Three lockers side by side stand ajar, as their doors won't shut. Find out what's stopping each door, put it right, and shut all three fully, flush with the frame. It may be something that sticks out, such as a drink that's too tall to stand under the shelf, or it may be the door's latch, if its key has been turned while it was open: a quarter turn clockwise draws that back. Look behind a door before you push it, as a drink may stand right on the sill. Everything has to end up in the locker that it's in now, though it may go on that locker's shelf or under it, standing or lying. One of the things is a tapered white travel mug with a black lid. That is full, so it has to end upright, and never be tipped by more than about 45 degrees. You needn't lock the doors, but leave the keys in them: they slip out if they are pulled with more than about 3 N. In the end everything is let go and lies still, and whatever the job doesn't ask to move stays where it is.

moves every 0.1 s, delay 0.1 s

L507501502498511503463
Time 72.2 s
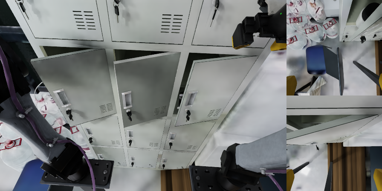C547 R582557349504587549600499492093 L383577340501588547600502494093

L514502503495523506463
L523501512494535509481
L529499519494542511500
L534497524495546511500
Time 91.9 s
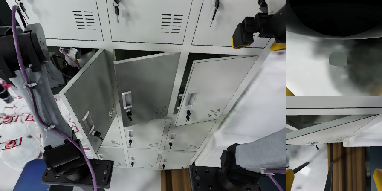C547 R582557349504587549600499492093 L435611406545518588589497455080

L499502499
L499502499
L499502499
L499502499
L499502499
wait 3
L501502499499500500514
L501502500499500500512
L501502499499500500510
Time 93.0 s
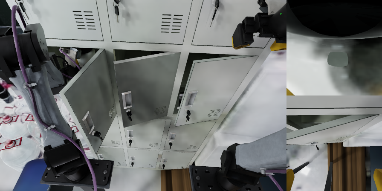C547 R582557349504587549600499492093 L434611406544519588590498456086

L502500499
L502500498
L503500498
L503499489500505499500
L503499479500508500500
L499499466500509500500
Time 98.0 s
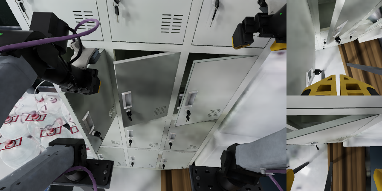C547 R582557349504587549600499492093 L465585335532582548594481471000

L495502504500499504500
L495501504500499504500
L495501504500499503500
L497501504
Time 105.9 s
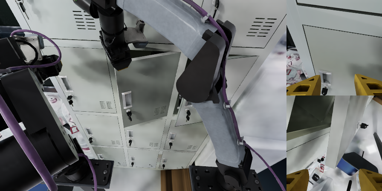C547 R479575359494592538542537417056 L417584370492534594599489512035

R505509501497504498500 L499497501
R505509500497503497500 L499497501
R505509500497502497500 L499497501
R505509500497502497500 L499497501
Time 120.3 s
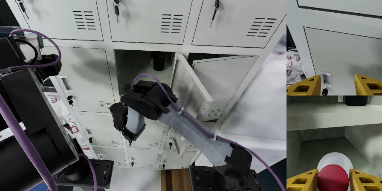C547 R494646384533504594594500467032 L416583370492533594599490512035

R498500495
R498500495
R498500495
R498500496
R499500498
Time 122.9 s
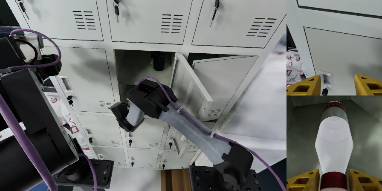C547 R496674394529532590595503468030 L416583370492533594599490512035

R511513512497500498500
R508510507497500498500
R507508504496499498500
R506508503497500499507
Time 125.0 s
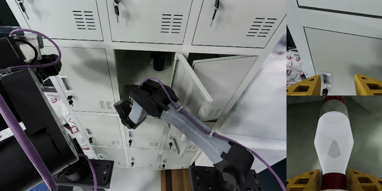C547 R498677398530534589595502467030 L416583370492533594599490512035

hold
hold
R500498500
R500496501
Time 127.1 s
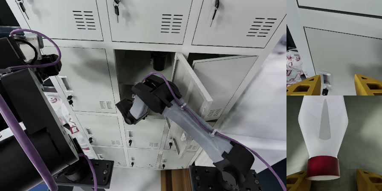C547 R502682395530551580595494468049 L416583370492533594599490512035

R489480508505500505500
R493486506504501504500
R496494503503501502500
hold
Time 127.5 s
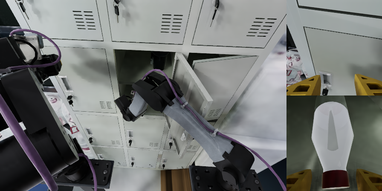C547 R499677398528549583595500468049 L416583370492533594599490512035

R501503499
R501503499
R501503499
R501503499
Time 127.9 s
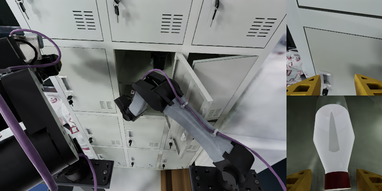C547 R499676398528549583595500468049 L416583370492533594599490512035

R501503499
R501503499
R501503499
R500503499
R500504498
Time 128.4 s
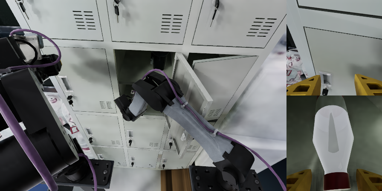C547 R499676398529548583594500467049 L416583370492533594599490512035

R501504498
R502505498
R503505498
R503505498
R505512482494503501500
R506517466489505503500
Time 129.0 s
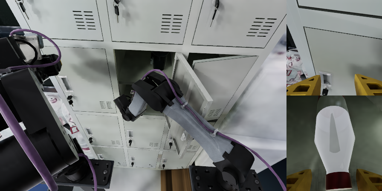C547 R499676398529548583594501467049 L416583370492533594599490512035

R505508448486506501500
R504495437485505498500
R497465432486503496460
R489438436489501497460
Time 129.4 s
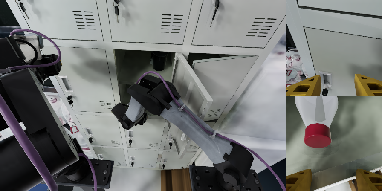C547 R500681379533558575593493464030 L416583370492533594599490512035

R492419440488498494469
R502415442485495489489
R520416448481494484500
R533419454478493480500
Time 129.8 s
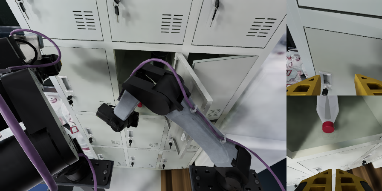C547 R492655364530561573595489470000 L416583370492533594599490512035

R543419462476492480500
R548418467474491479500
R553419470473489480500
R556421472473488482500
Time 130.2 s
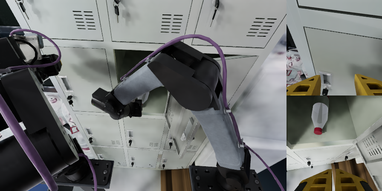C547 R497631357532567567595477479000 L416583370492533594599490512035

R560424475473487484500
R561425475474486487500
R560426474475484490500
R557425473477482493500
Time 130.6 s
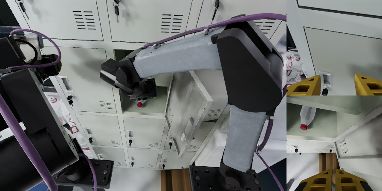C547 R510607354531575558594466493000 L416583370492533594599490512035

R558426473481481497500
R560430472483480499500
R567439471486482499500
R570447472488484499500
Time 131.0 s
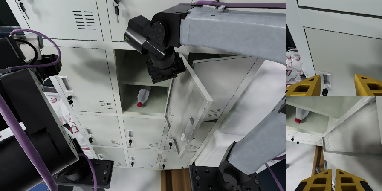C547 R528580351522582554594468511000 L416583370492533594599490512035

R575459472490488498500
R576468473492491498500
R568482474493493497500
R557492474494493496500
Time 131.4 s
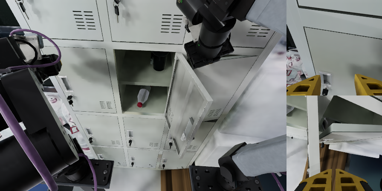C547 R551568347522583552593467513000 L416583370492533594599490512035

R536512477490489496500
R522529480487487495500
R503546483483484496500
R492554485482483498500
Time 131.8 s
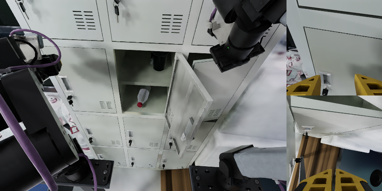C547 R565571342527585546590461519000 L416583370492533594599490512035

R489547485485485500500
R489538486487489501500
R490522490492492503500
R491513493495494504500
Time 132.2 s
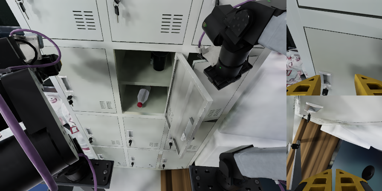C547 R564584339528590534586461534000 L416583370492533594599490512035

R493507493498496505500
R494506493498496505500
R494506492497496504500
R494505492497497504500
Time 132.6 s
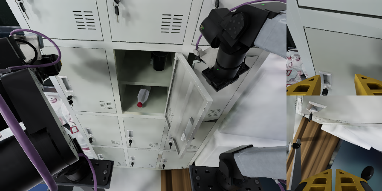C547 R563585339527590534585462536000 L416583370492533594599490512035

R496503492498498504500
R497501493499498503500
R498500495
R500499497
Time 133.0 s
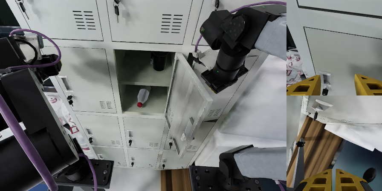C547 R562587338523592533585465538000 L416583370492533594599490512035

hold
hold
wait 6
R487501498501499505500
R473501497503498510500
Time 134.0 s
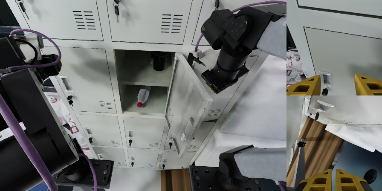C547 R562586338522592533585466539000 L416583370492533594599490512035

R453498498507494514500
R441494500511491518500
R429489507516489521500
R421486512519487523500
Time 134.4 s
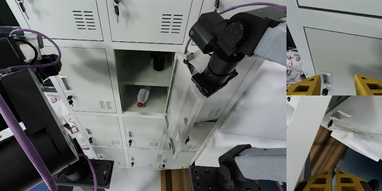C547 R547586335508591541582471549000 L416583370492533594599490512035

R417483520522489524500
R415480527525492525500
R416477535528497526500
R418474543530501527500
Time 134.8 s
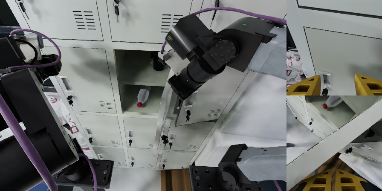C547 R527585337487584553578475557000 L416583370492533594599490512035

R424474548530506527500
R428473551531509528500
R436472554530513529500
R442471555530514531500
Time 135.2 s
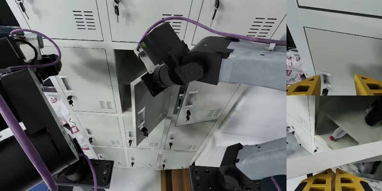C547 R507585347475567570581476553000 L416583370492533594599490513035

R452475556527515530500
R460480555524515528500
R468483552520514525500
R476485550518513523500
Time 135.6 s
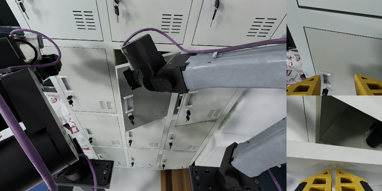C547 R493587361473549583589480541000 L416583370492533594599490513035

R486488548514512519500
R492491548511512516500
R494488544509510513500
R494483540508509512500
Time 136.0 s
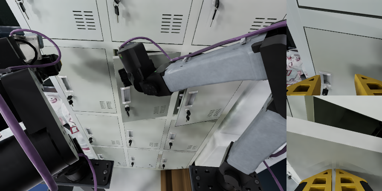C547 R490593371476542588593484533000 L416583370492533594599490513035

R494477534508507512500
R494476530508506512500
R495478527507505511500
R496479526507505510500
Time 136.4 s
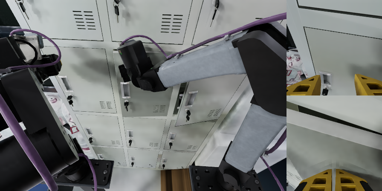C547 R490593378479540589595486528000 L416583370492533594599490513035

R495480522506504510500
R495480518506503510500
R494481516506503509500
R493482515506503509500
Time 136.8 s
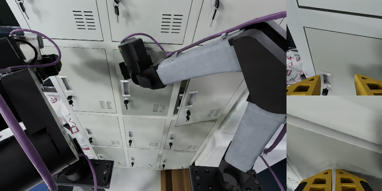C547 R490592380480539590595486527000 L416583370492533594599490513035

R493482515506503509500
R494482514506503509500
R496483512506502508500
R498486508505502507500
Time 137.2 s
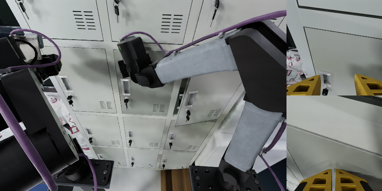C547 R489591382480537591596489526000 L416583370492533594599490513035

R498488507504501506500
R498488507504501505500
R498488507504501505500
R498488507504501505500
